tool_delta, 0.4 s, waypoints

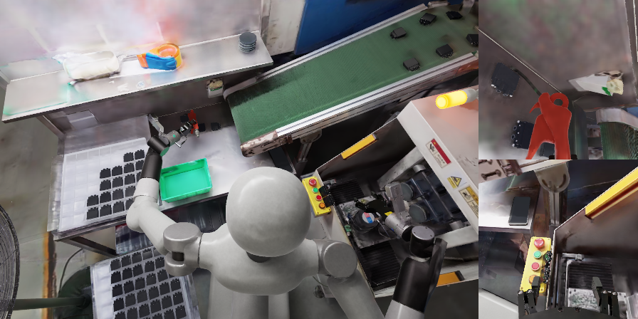R 493 981 344, -25 58 77, 95 -2 32, 69. L -249 1113 794, 48 42 77, 45 -87 20, 21. Camera 1224, -1 88 47, 100 1 0

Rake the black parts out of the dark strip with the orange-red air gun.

L491494490501500500479
